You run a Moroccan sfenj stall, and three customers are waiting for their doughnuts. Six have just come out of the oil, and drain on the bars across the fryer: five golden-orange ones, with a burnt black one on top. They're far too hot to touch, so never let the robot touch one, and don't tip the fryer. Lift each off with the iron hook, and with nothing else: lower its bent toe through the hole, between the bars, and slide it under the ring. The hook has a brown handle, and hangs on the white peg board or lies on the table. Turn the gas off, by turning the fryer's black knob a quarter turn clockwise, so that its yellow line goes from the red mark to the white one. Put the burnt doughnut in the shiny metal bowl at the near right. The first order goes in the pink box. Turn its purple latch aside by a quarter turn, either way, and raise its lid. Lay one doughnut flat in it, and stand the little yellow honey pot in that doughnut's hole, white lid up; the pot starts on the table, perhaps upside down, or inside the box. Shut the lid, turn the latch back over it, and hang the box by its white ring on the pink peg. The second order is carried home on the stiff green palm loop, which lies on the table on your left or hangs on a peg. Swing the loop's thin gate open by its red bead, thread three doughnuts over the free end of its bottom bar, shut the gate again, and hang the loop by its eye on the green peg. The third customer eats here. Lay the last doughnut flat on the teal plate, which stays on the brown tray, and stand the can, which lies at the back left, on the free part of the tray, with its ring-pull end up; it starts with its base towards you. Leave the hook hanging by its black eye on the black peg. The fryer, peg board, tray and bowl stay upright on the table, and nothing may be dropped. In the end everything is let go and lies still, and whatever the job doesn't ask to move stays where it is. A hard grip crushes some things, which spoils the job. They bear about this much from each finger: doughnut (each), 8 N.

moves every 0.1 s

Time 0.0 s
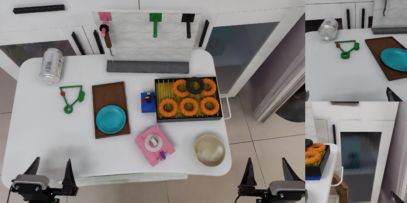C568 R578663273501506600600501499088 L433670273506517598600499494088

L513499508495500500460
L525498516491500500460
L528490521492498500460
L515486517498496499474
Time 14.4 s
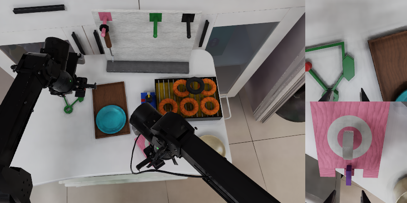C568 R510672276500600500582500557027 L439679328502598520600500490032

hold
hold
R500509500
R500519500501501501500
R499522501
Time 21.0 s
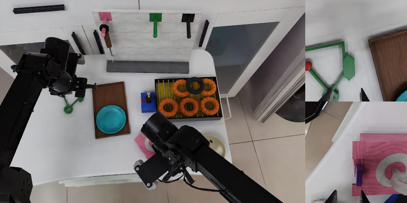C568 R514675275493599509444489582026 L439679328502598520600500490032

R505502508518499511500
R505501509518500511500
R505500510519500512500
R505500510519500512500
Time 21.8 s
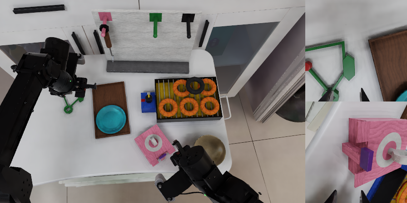C568 R520679276466582546453443567026 L439679328502598520600500490032

R496504511519501512500
R495503511519501512500
R492500514514501508500
R490498516508501505500
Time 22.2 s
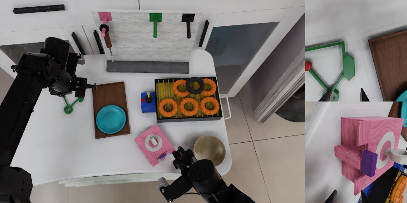C568 R519682279458569559460428557026 L439679328502598520600500490032

R491499515504501502500
R492502514
R494492513
R496483510
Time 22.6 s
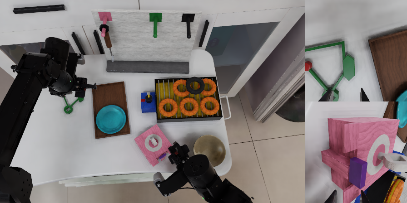C568 R516681282457568560460427556026 L439679328502598520600500490032

R496474509501501500500
R496471508499501499500
R495469511
R494471512499501500500
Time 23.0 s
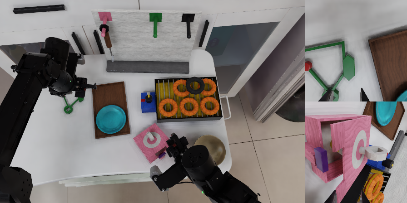C568 R514670285458569559460428556026 L439679328502598520600500490032

R491475515499501499500
R489478518498500499500
R488481520496500497500
R487483522494501495500
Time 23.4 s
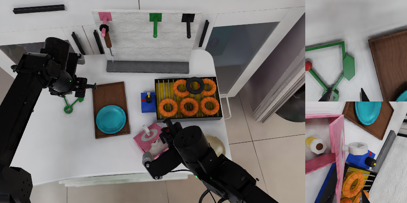C568 R510662291459572557459430559026 L439679328502598520600500490032

R486489523493501494500
R486494523491501494500
R486499524491500493500
R486501524491500493500
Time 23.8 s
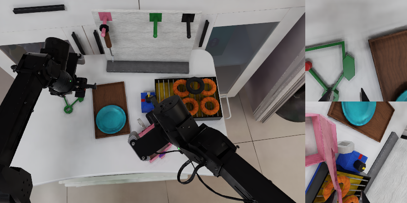C568 R504658300465580549454440565026 L439679328502598520600500490032

R486507524490500493500
R486511523490501493500
R490513518493501495500
R494512513496501497500
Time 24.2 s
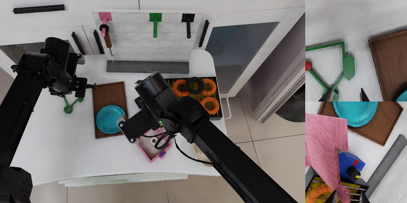C568 R498660308472588539450452572026 L439679328502598520600500490032

R499499504
R503488498
R506481494
R506477492
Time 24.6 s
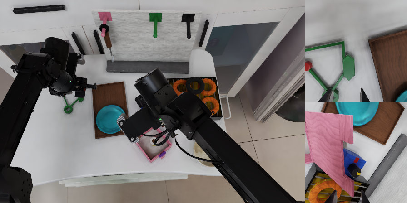C568 R499659308474589537449454573026 L439679328502598520600500490032

R503484495
R501494499
hold
R500500502
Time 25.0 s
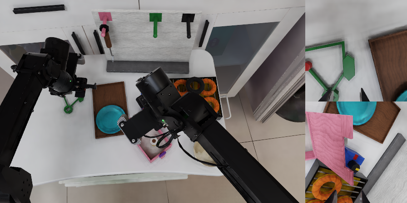C568 R500654306473589538449454572026 L439679328502598520600500490032

R500500502
R500500503
R500499503
R500499502
R500499502
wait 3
R501495497498507503508
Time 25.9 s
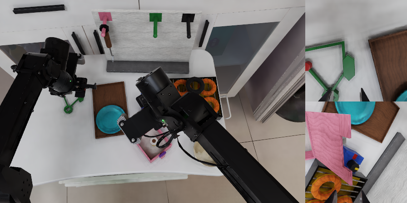C568 R500654306473588538451453573028 L439679328502598520600500490032

R502489493495514506508
R504490487494519508505
R505493483493520509500
R505500482493520509500
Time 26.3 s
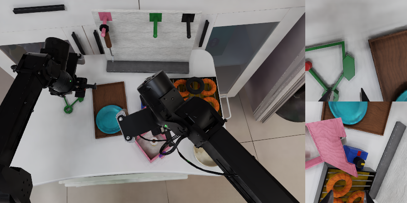C568 R502651302473588538473455585034 L439679328502598520600500490032

R505504484493520509500
R504506485493520509500
R503506486494520509500
R503508486494520509500
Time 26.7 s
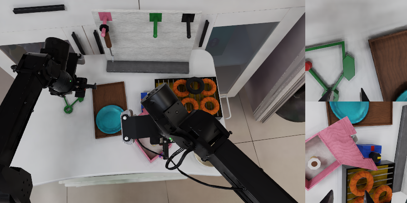C568 R504654296474589537500461592034 L439679328502598520600500490032

R503508486494520510500
R503508487494520510500
R503508487494520510500
R502509487494520509500
